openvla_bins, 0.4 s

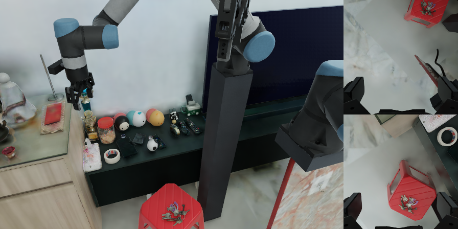R -339 -48 891, -3 81 59, 24 -57 79, 85. L 109 -124 434, 0 81 58, 42 -53 74, 85. Camera 1212, 0 -81 -59

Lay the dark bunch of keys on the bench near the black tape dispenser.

137 222 159 129 124 124 255 128 128 128 128 128 128 255
